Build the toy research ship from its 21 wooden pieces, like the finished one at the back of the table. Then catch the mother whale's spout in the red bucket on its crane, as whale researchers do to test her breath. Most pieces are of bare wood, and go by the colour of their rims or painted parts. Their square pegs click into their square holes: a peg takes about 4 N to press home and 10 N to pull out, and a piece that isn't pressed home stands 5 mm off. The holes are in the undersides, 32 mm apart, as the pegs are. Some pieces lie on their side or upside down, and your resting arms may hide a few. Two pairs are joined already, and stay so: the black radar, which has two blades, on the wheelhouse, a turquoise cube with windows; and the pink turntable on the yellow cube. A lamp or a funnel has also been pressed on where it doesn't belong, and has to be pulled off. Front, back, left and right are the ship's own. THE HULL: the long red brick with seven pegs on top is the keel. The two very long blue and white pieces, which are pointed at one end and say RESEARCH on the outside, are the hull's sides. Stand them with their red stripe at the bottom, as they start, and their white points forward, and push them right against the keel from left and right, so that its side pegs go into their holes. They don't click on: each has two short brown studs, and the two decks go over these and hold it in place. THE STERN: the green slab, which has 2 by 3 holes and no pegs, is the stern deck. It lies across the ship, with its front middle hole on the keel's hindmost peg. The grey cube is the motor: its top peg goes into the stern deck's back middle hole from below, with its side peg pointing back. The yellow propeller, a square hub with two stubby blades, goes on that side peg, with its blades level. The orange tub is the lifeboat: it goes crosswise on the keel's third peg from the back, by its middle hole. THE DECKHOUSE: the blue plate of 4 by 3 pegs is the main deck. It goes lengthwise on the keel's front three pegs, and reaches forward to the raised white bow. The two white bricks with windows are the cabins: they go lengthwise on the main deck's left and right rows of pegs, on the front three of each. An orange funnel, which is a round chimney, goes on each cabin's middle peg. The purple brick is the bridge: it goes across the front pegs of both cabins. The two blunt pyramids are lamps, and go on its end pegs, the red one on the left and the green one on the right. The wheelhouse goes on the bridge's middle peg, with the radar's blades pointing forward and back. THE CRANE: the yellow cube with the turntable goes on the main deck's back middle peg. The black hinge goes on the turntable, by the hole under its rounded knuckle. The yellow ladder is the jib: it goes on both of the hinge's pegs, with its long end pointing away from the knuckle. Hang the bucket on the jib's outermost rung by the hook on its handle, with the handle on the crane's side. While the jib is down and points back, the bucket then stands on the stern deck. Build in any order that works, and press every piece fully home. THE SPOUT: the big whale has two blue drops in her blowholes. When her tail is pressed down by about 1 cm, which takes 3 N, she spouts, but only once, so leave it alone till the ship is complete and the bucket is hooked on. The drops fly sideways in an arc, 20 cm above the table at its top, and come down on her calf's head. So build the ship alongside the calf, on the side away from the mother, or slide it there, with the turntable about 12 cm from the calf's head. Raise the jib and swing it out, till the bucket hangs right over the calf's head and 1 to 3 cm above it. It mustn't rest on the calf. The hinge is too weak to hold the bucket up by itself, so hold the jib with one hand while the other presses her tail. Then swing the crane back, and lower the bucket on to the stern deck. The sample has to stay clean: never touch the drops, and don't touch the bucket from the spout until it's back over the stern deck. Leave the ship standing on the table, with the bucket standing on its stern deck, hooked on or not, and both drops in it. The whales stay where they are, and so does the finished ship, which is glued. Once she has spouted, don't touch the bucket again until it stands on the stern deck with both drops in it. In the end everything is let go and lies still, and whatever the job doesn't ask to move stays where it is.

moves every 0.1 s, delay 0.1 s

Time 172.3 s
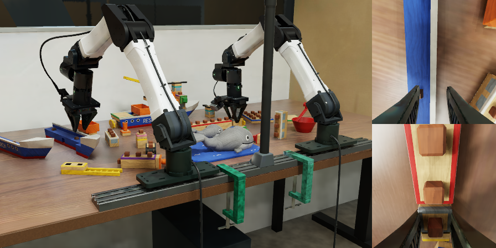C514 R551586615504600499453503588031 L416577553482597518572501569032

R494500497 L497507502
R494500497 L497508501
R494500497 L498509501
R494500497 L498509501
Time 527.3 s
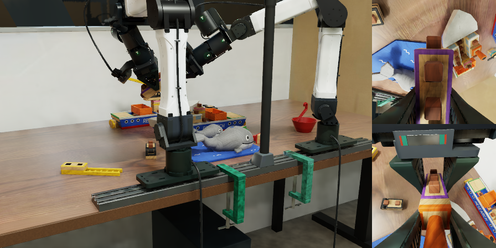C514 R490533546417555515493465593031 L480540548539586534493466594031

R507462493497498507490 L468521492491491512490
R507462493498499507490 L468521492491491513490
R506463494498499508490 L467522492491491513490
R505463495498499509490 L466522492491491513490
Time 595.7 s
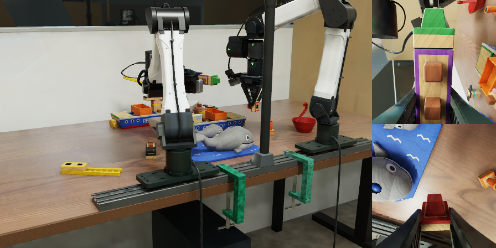C514 R559558563497600501558501581031 L518537573582498557499600505031

R493449505505500507490 L531500483505482506490
R493443504506499508490 L524504483505482507490
R493442503507499509490 L514507487504482507490
R494443502507499508490 L508511489503483507490
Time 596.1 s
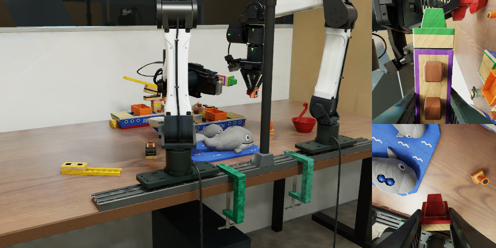C514 R558546563495600503558501581031 L527536565575499566493599509031

R495457502506499507490 L505510494502487506490
R487461504506498507490 L503509495501489505490
R481461504505497507490 L502510493500490505490
R473457506505496507490 L505512488500490506490
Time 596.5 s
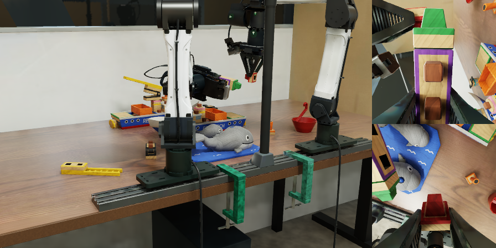C514 R556533564490599507557500582031 L529538561566501575485598511031

R480471505504497505490 L504509492500493504490
R475482506503497504490 L502509494500493504490
R469487507502496504490 L501511494499494504490
R460488509503495505490 L503511490499494505490
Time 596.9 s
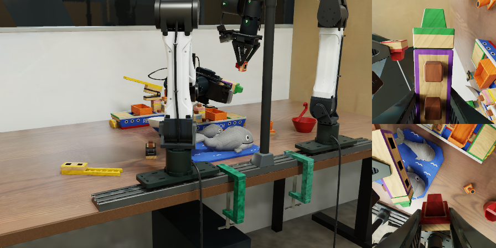C514 R546526566484598509552500585031 L529540557560503580480597511031

R470490507502497504490 L503509493499496504490
R468491506503497505490 L502507497499497502490
R463491506503496506490 L502506501
R461493506503496506490 L504506500
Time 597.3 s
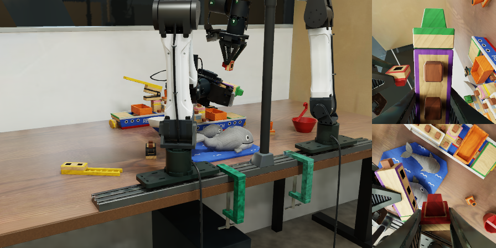C514 R537526568482598509548500588031 L529541555557504582477597511031

R462497505503496505490 L505506500
R463497503503496505490 L505506500
R462499501503496505490 L503505500
R461501501503496505490 L502505500
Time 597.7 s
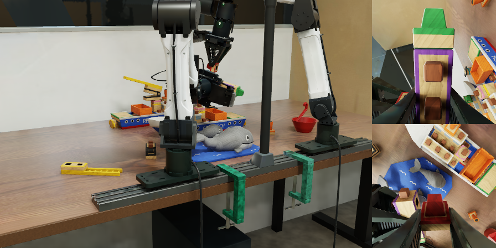C514 R523528569478597510542500591031 L530541555557504582477597511031

R462506499502496504490 L501505500
R464508498502496504490 L501505500
R472505498502498504490 L501504500
R481504494501498504490 L500502500
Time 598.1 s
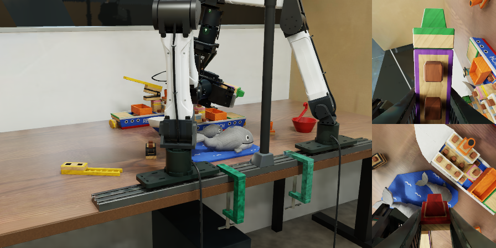C514 R513533568476597509537500593031 L530542555557505582476597510031

R488503492502499504490
R493506490501499502490
R500504491
R504496495
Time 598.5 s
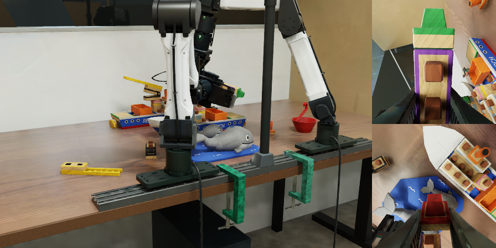C514 R508537565475596509533500594031 L530542555557506582476597510031

R507493497501502503490
R509491496501502503490
R510486495502502504490
R509484495502502505490
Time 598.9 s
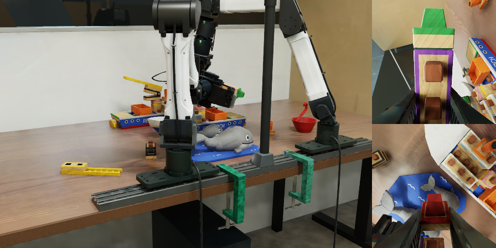C514 R509541564477597508533500595031 L530542555557506582476597510031

R509485494502502505490
R508486496502503504490
R505486498502503504490
R503486500502503504490
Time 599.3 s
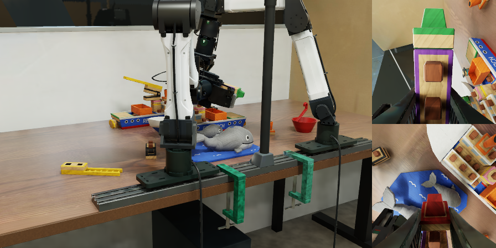C514 R511541562476597508533501595031 L530542555557506582476597510031

R503486500502502504490
R503486500501502504490
R502485500501502504490
R501487501501502504490
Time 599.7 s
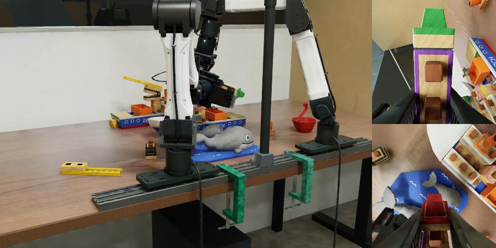C514 R512540562475597508533501594031 L530542555557506582476597510031

R501492501
R500496501
hold
hold
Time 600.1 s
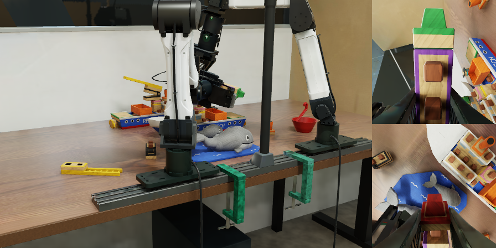C514 R512537561473596509534501594031 L530542555557506582476597510031

hold
R502501500500500499490
R504502500500500498490
R505502499499500497490
R506502498499500497490
R505502499499500497490
R503501499
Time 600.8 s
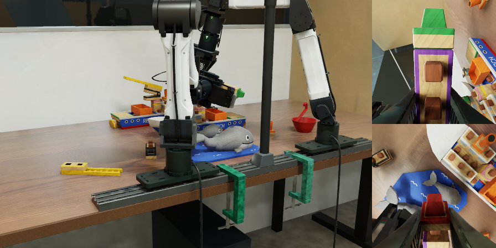C514 R513537561474596509534501594031 L530542555557506582476597510031

R503501499
hold
hold
hold
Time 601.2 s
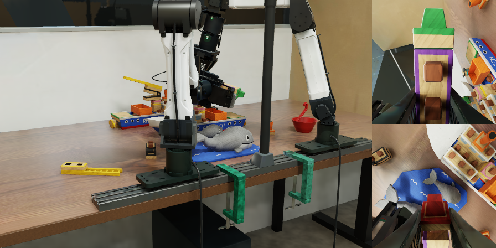C514 R514538561475596508535501594031 L530542555557506582476597510031

hold
hold
hold
hold
R500500501
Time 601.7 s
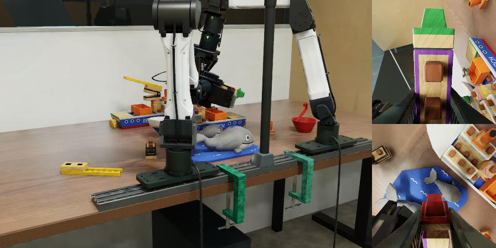C514 R514537561475597508535501594031 L530542555557506582476597510031

R501501500
R502502500500500499490
R503502500
R503502499500500498490
R504502499
R503502500
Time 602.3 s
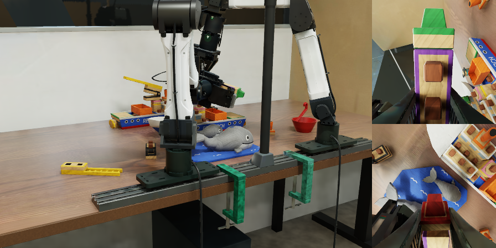C514 R515537560476597508535501594031 L530542555557506582476597510031

R503502500500500498490
R504502499
R503502499
R502502500
R502502500
R503502500
R502502500
R502502500
R502502500
R502502500
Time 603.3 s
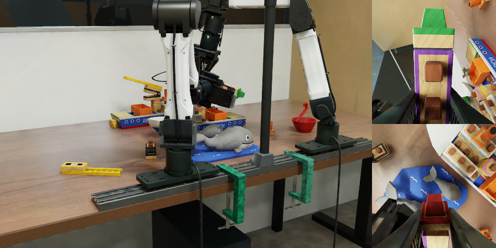C514 R515537561477597508535501594031 L530542555557506582476597510031

R501502500
R501502500
R501502499
R501502499
R501502499
R501502499
R501502499
R501502499
R501502499
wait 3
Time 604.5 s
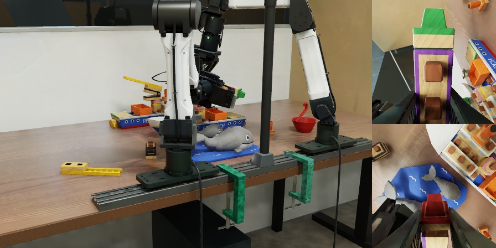C514 R516538560479597507534500594031 L530542555557506582476597509031

R499498501
R499498501
R499498501
R501498500 L500499501
R503499499500501502490 L500498501501500500490
R507501498 L498497502501499500490
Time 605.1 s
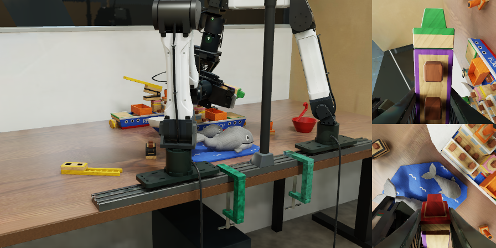C514 R516539560479597507534500594031 L530543555557506582476597509031

R510502497500502501490 L496495503502498500490
R513503496499502498490 L493493505503496500490
R514505495498502495490 L489491507504494500490
R514506495498501494490 L485489509504492500490
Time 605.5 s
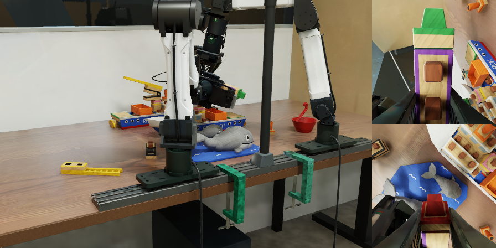C514 R517539560477597508535500594031 L531543554558506581477597509031

R517508494497501492490 L482488511505491500490
R521510493497501490490 L480486512506489501490
R524512491496500489490 L477484514507488501490
R522512491496499489490 L476484514507487501490
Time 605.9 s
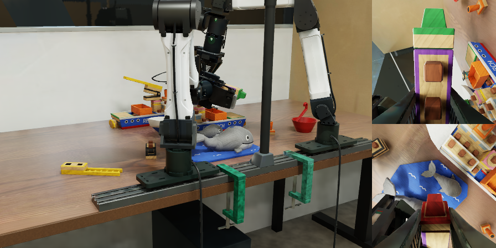C514 R518539559478597508537500593031 L531543554559506580477597510031

R522511491497498490490 L475484515506486500490
R520510492497498491490 L474484516506485500490
R518509493497499491490 L473484517506485500490
R519510493496499491490 L471483517507484500490
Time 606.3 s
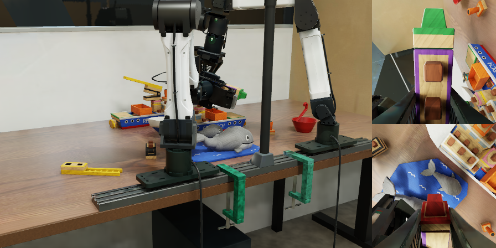C514 R519539559479597508537500593031 L532543554560506579477597510031

R520511493496500490490 L470482518507483500490
R520511492496499490490 L471481517508484500490
R519511491495498491490 L473480517508485500490
R520511492496498490490 L472483517507484500490
R520511494497499490490 L471486517505484500490
R520511494497499490490 L471487517505484501490
R520511493497499490490 L471484517506484500490
R519511492496498490490 L472482517507484500490
R519511492496498490490 L472483517507484500490
R519511492496498491490 L471483517507484500490
R519511492496498491490 L471483517507484500490
R519511492496498490490 L471483517507484500490
R519511492496498490490 L471483517506484500490
R519511492496498491490 L471483517506484500490
R519511493496498491490 L471483517507484500490
R519511492496498491490 L471482517507484500490
R520511491496499490490 L469485518506483501490
R522511490496499489490 L467488519505481501490
R523511490496499489490 L465489520504480501490
R524511489495499488490 L462490521504479501490
R526512488495499488490 L461489522504478501490
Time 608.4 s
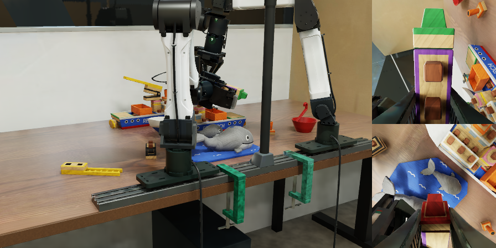C514 R519539559480598508538500592031 L532543553561506579477597510031

R526512488495499487490 L460488523505478501490
R529513487494498486490 L458486523505477501490
R531514487494498485490 L457485524506476502490
R529514487494497486490 L457486524506476501490
